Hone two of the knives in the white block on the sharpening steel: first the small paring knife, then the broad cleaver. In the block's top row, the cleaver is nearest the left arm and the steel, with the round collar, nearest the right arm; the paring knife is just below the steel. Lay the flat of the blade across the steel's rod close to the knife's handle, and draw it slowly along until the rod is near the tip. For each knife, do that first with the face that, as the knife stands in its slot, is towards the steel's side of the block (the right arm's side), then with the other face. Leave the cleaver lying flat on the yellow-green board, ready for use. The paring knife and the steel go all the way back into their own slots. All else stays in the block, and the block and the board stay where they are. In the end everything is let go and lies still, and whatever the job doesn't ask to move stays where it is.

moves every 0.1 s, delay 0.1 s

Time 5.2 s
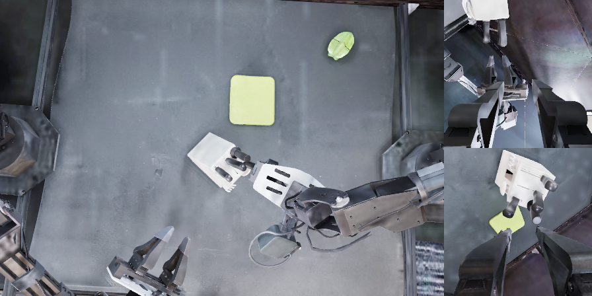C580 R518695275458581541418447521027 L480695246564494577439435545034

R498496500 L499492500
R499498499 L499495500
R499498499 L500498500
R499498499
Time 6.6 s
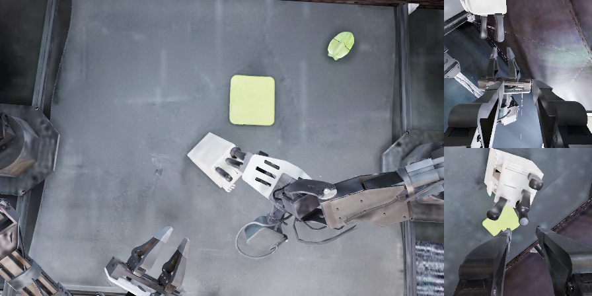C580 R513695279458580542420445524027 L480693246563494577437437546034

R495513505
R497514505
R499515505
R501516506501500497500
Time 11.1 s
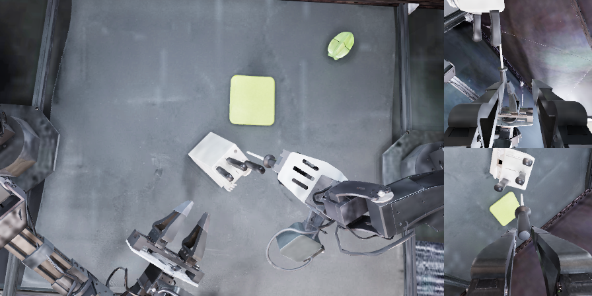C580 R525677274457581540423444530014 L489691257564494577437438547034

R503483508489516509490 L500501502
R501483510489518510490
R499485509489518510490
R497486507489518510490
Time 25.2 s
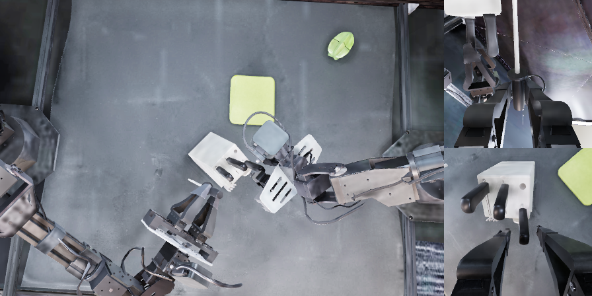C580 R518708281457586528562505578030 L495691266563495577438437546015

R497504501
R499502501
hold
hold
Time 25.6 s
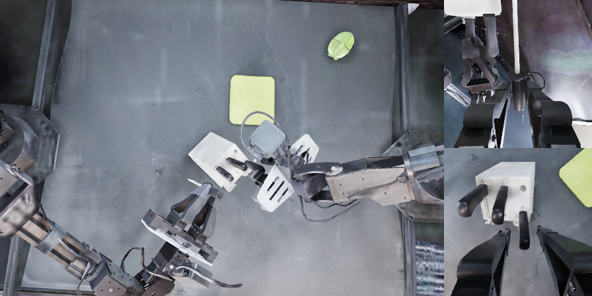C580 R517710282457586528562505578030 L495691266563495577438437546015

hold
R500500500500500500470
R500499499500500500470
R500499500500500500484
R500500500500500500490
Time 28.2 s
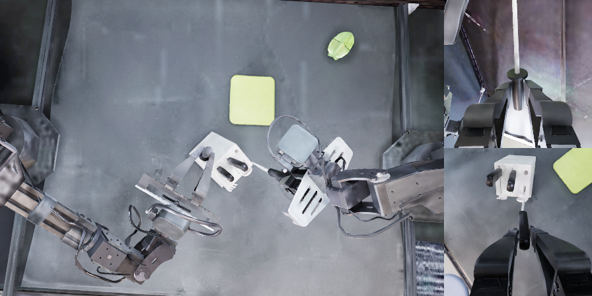C580 R528690276458587526558504581011 L493684282555493583418479553015

R503471527498493500490 L498491520494498489490
R503470532497492501490 L498491521494498489490
R501477523497495502490 L498493517496498493490
R502474520498494504490 L498493516497498493490
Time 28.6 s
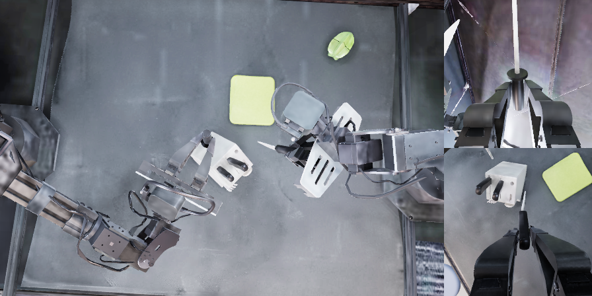C580 R530682286458588521551504586011 L493682288552492585415495552015

R503470520499490505490 L500492518496498491490
R504464526500490507490 L500490521495498489490
R502472520499494506490 L500492517496498492490
R503471517501493507490 L501491517496498491490
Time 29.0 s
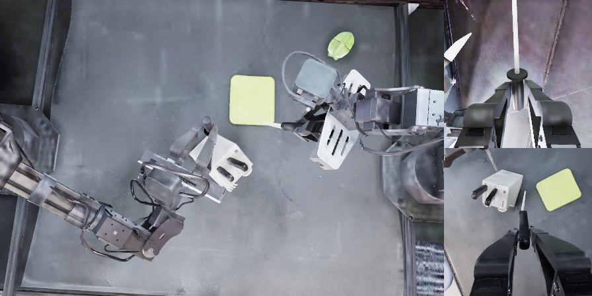C580 R532673294453587517541505591011 L494680293550492586414508550015

R504468517503490509490 L503490518496498489490
R506463521504490510490 L504488521495498487490
R498473521503492510490 L506484526494497484490
R490484518503493508490 L508481530493496482490
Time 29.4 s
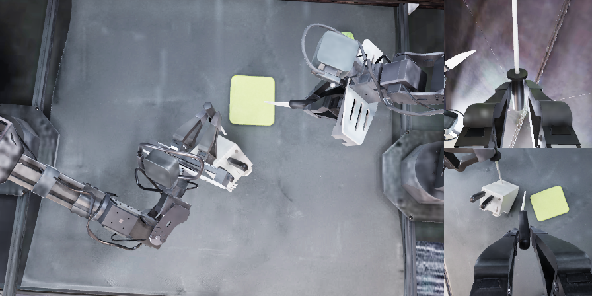C580 R534664301445582515530503595011 L496679298547491588415523547015

R489490510502496506490 L509481530494496482490
R492493503500498504490 L509483528495497484490
R494494500499499503490 L508485523496498487490
R495495499 L506490514498499492490
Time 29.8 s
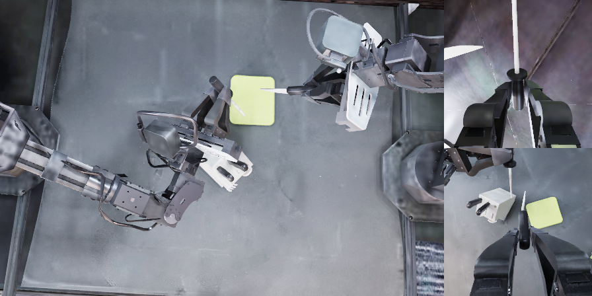C580 R533662305441579515526501597011 L500674307541489591420544541015

R496495499 L504492512499499494490
R496495500 L504494511499499495490
R497495500 L505495511499499495490
R498497500 L504495511499499496490
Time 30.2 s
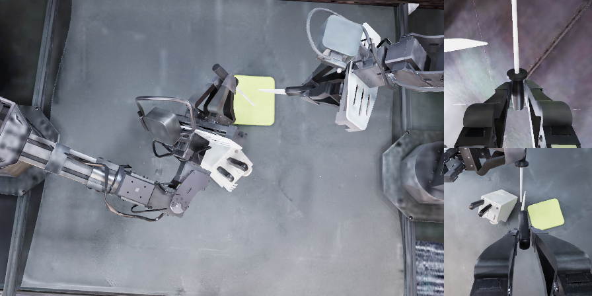C580 R532662305439578514525502597011 L502671311539488592425553539015

L504497509500499497490
L504498508
L504498507500499499490
L504498507500499498490
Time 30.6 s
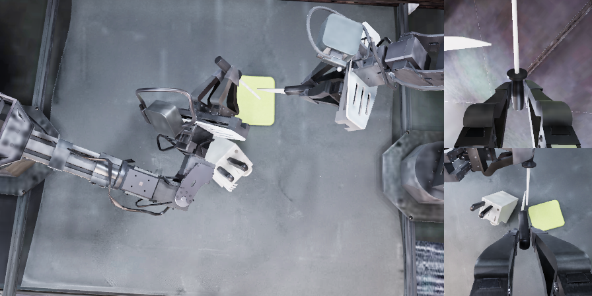C580 R532661305439578514525502597011 L503669313537488592427557537015

L503498507
L502500505
L501500504
L501501502
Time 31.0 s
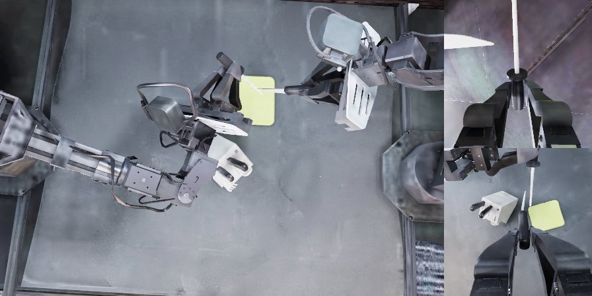C580 R532661305439578514525502597011 L504669315536487592428559536015

L501501502
L501501502
L501501502
L501501502
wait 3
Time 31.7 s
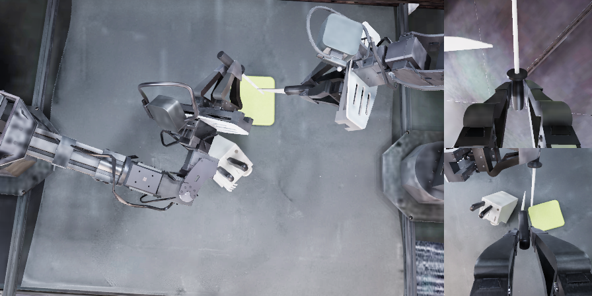C580 R532661305439578514525502597011 L504669315536487592428559536015

hold
R496505500501501500490
R492509501501502500490
R484518502
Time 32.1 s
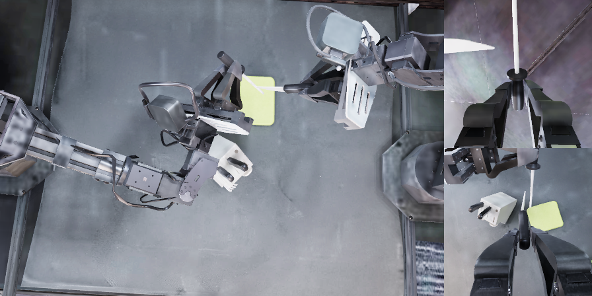C580 R531661306439577516526502596011 L504669315536487592428558537015

R480525502500501498490
R486522501
R488520501
R488519501
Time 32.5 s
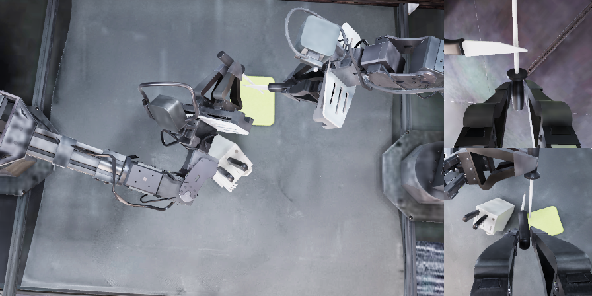C580 R526665307439577517528501596011 L504669315536487592428558537015

R489519502
R491517501
R494514499
R497511501
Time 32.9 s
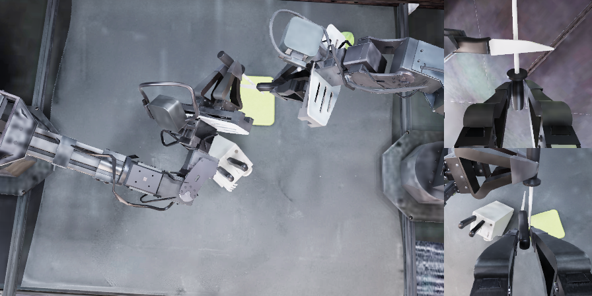C580 R521670309439577517528501596011 L504669315536487592428558537015

R500510503
R501509505
R502508505
R503508506
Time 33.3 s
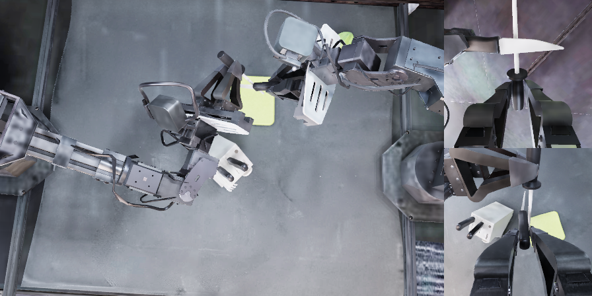C580 R520671310439577517527501596011 L504669315536487592428558537015

R504507506
R504506506
R504506503
R503506501
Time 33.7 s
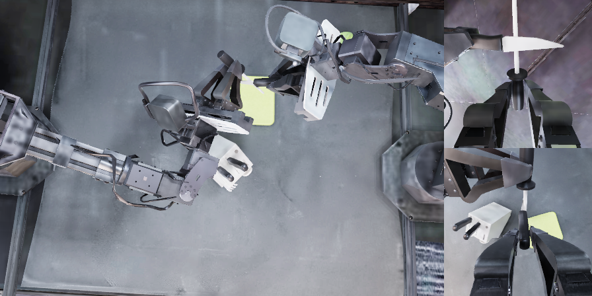C580 R520671312439577517527501596011 L504669315536487592427558536015

R503506501
R503506501
R503506501
R503505501
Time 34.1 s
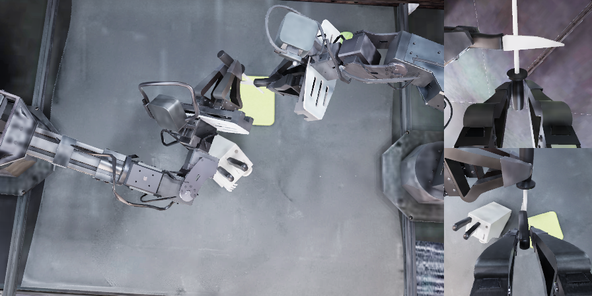C580 R520672312439577516527501596011 L504669315536487592427558536015

R502503501
R501501501
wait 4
R503499501
R504497502
R506495501
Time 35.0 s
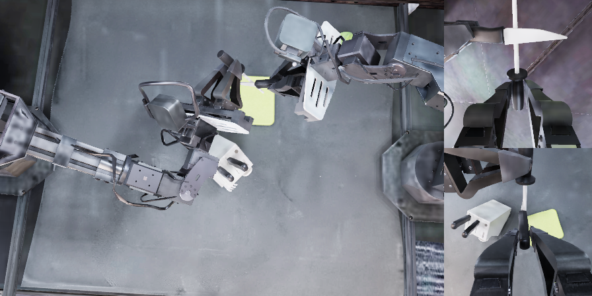C580 R521673312440578516527501596010 L504669316536487592427558536015

R506494501
R506493501
R506492501
R507492501
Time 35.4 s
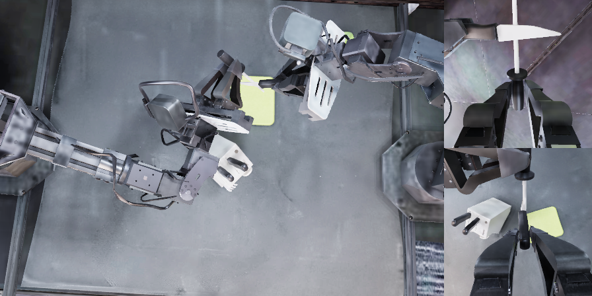C580 R523672312440579516528502596010 L504669316536487592427558536015

R506491501
R506492500
R505492500
R505492501
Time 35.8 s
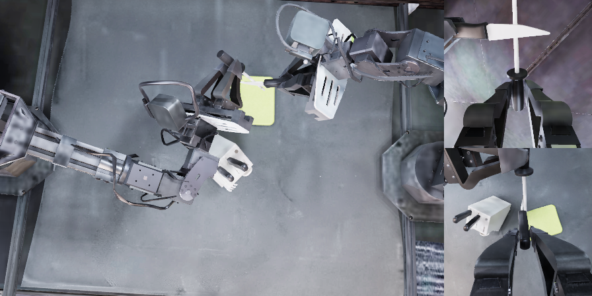C580 R525671311441579516528502596010 L504669316536487592427558536015

R506491500
R506491500
R505490500
R505491500
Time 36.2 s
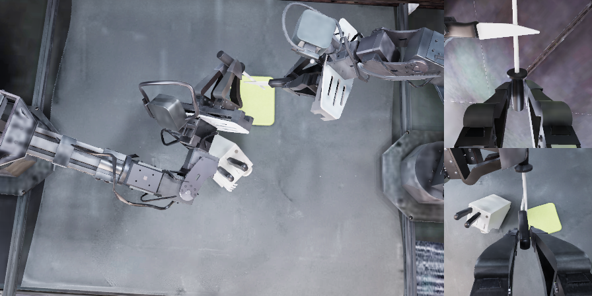C580 R527669311441579516528502596010 L504669316536487592427558536015

R505490500
R504490501
R504489501
R504489501
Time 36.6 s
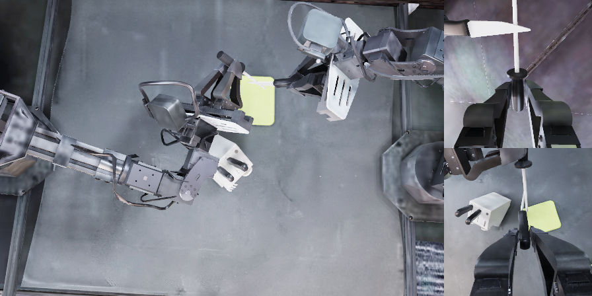C580 R529668311441579515528502596010 L504669316536487592427558536015

R504488500
R504487501
R504487501
R504487500
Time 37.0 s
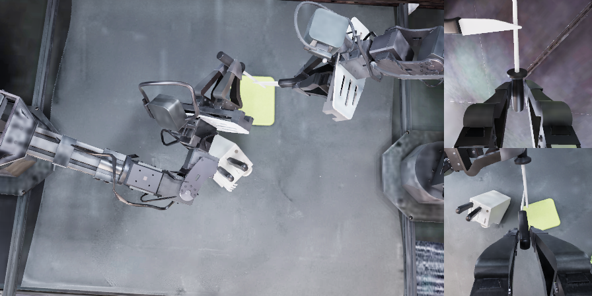C580 R531667310441580515528502596010 L504669315536487592427558536015

R503487500
R506484499
R509481497
R509482499
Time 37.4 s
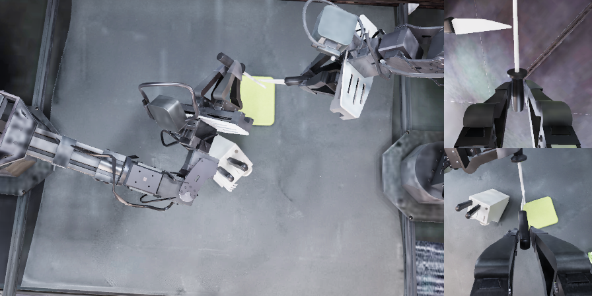C580 R533665310442579516529501596010 L504669315536487592428558537015

R506485502 L500500502
R504489503 L499500502
R502489502 L499499502
R501490502
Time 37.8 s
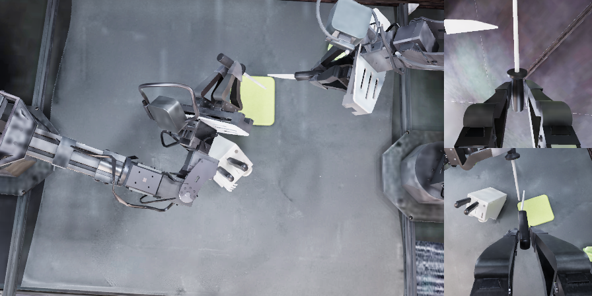C580 R537663312442579517529501596010 L504669315537487592428558537015

R501491503
R500491504
R499492501
R497492498
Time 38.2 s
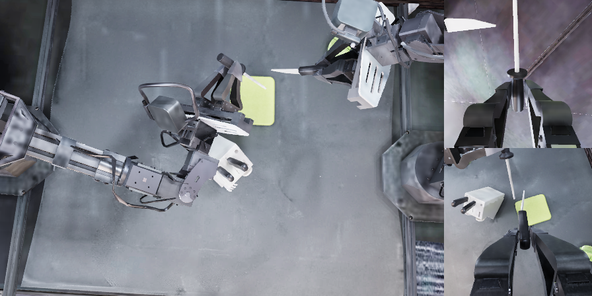C580 R538662314441579517529501596010 L504669315537487592428558537015

R496492497
R496492497
R496493497
R496493497
R497495497
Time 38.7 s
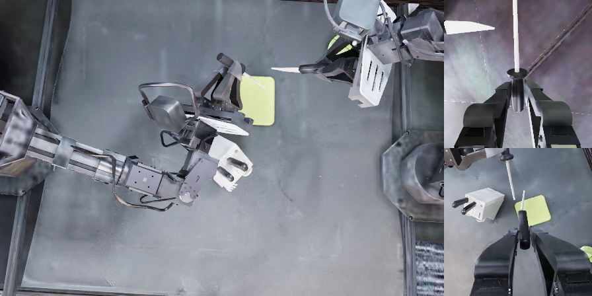C580 R538661314441579517529501596010 L504669315536487592427558537015

R498497498
R498498498
hold
hold
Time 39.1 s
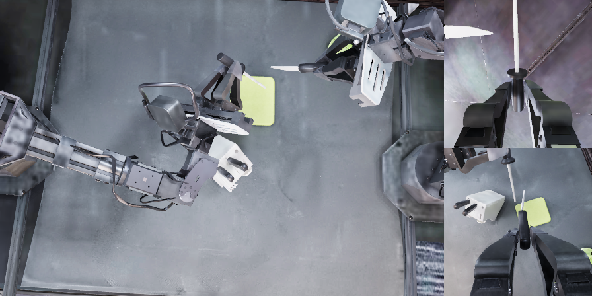C580 R538660314440578517528501596010 L504669315536487592427558537015

hold
hold
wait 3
R496504502502499499490
R492507504503498499490
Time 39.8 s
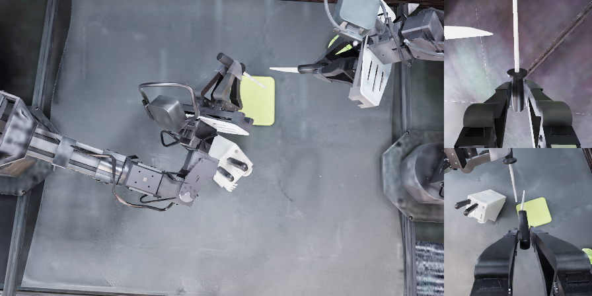C580 R537660314440578517528501596010 L504669315536487592427558537015

R488509505505496498490
R485511506507496498490
R480516506505497498490
R478518505503498499490
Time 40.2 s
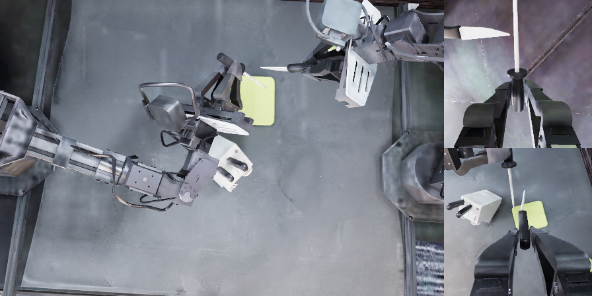C580 R532664315441579519524495597010 L504669315536487592427558537015

R484516504
R487515503
R489515502
R490515501
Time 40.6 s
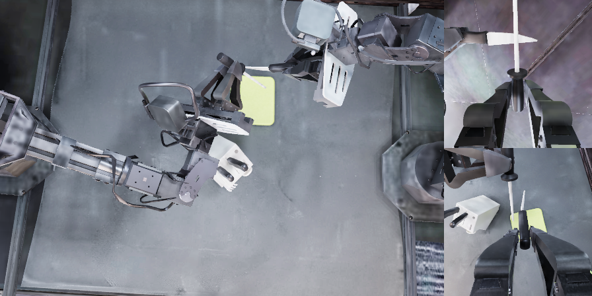C580 R526668317441578519522493597010 L504669315536487592427558537015

R492515500
R495511500
R498509497
R499507494
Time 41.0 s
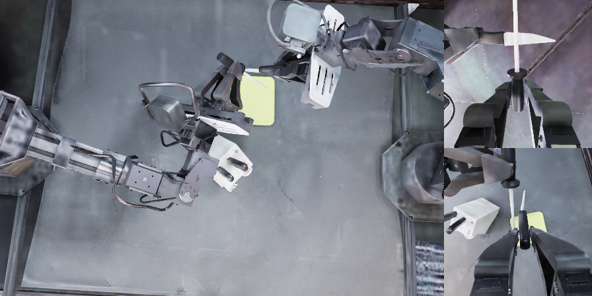C580 R522671317441578519522492597010 L504669315536487592427558537015

R500507493
R500506492
R501506493
R501505495
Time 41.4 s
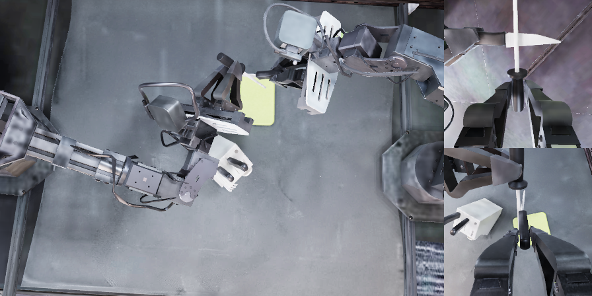C580 R521671315441578519522492597010 L504669315536487592427558537015

R502504497
R502505497
R502505498
R502504497
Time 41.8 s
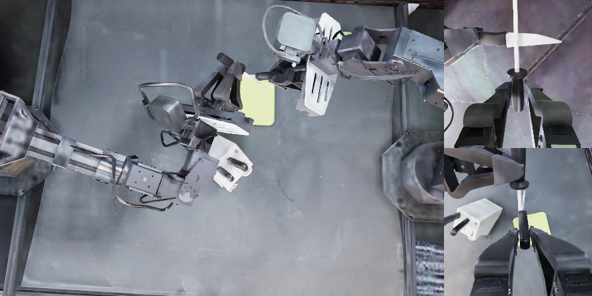C580 R521672315441578520522492597010 L504669315536487592427558537015

R503505497
R502503497
R501501498
R501499498
R501499498
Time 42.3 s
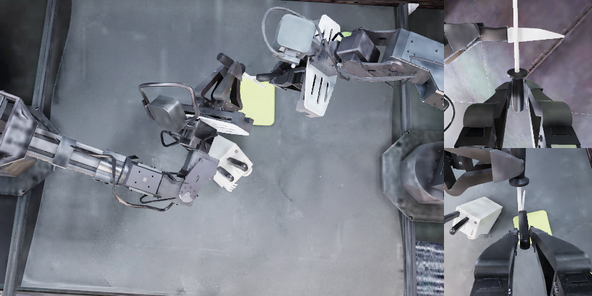C580 R521673314442579520523492597010 L504669315536487592427558537015

R500499498
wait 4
R501499498
R502497496
R503497496
R504497496
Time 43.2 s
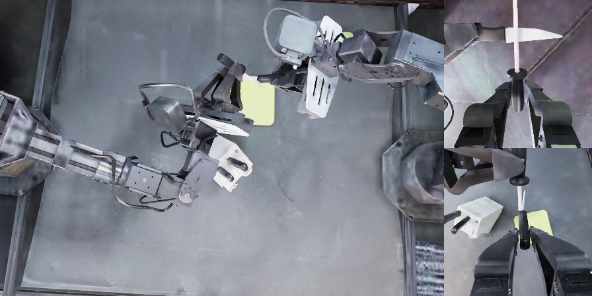C580 R522672314441579520523493597010 L504669315537487592428558537015

R504496496
R504496496
R505496497 L499501502
R504496496
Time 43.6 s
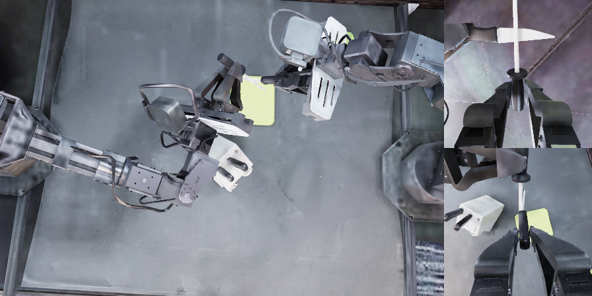C580 R523671312441579520523493597010 L504669314537487592428558537015

R504496497
R504496497
R504496497
R503496497
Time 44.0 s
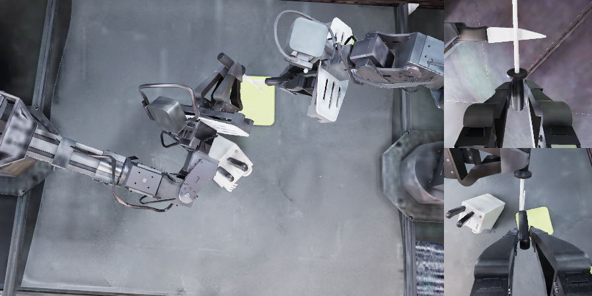C580 R525669311442579520522493597010 L504669315537487592428558537015

R504495497
R504496498
R504495498
R503495498
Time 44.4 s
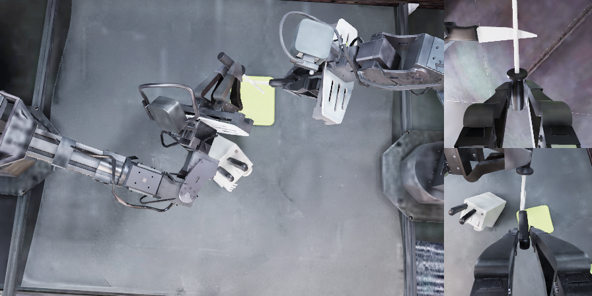C580 R527668310442579519522493597010 L504669315537487592428558537015

R503495498
R503494497
R503494497
R503493498
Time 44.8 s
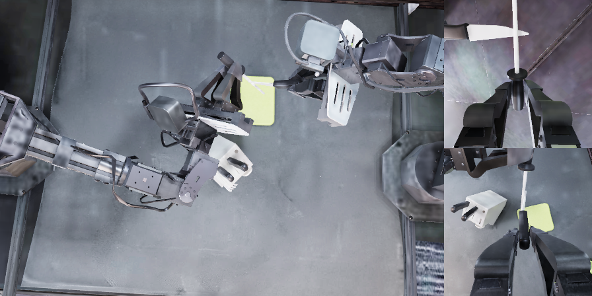C580 R528667309442579519522493597010 L504669315536487592428558537015

R503493498
R502492498
R502492498
R502492498
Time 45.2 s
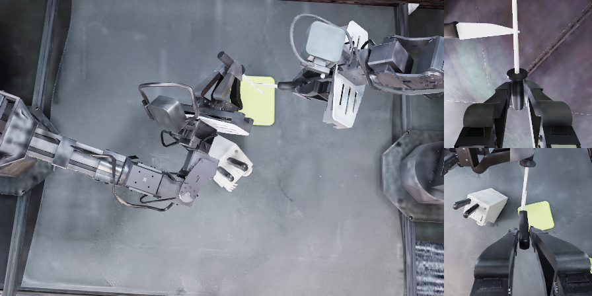C580 R530666308442579519522493597010 L504669315536487592428558537015

R503490498
R504489498
R508486501 L501500497
R511484504 L502499494
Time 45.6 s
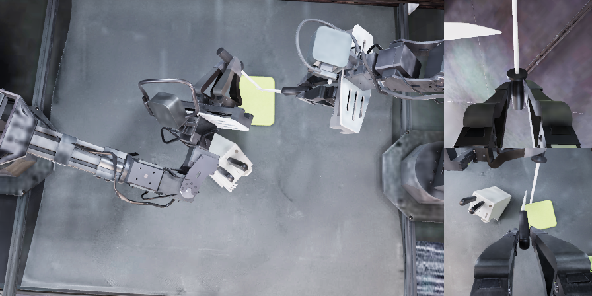C580 R531664305442579518520493598010 L504669317535487593427558536015

R510486508 L502500494
R508489512 L502500495
R506492515 L502499495
R506493517501503500490 L501500498
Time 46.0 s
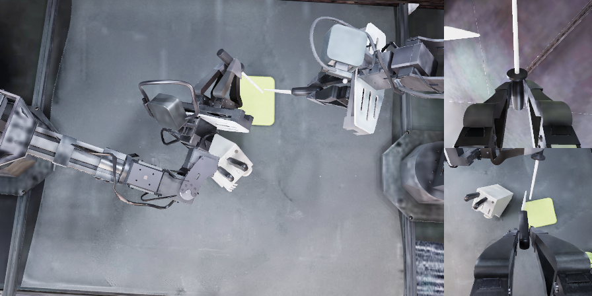C580 R534661304441579517520494598010 L504669316536487593427558536015

R504494515
R504494515
R504494515
R504494515502503501490
